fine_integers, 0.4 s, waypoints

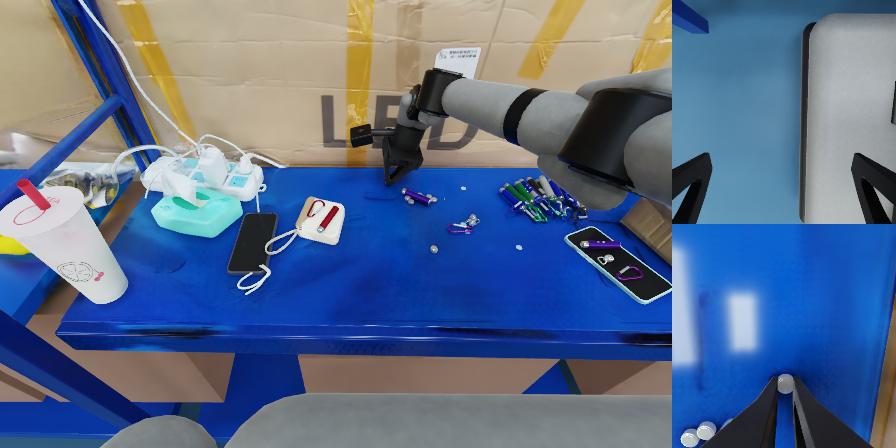R 641 -47 13, 1 21 -98, 100 0 0, 9. L 73 287 -375, 28 -1 -96, 0 -100 1, 89. Base. Camera 65 59 459, 70 2 -71, 1 -100 -1
64109,-4651,1270,-21176,-21096,-2262,946,7338,28733,-37496,31041,7,4489,8922,0,0,0

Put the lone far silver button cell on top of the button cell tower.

63082,-3972,2177,-20958,-21190,-2110,427,7314,28707,-37506,31040,7,4489,8906,0,0,-4
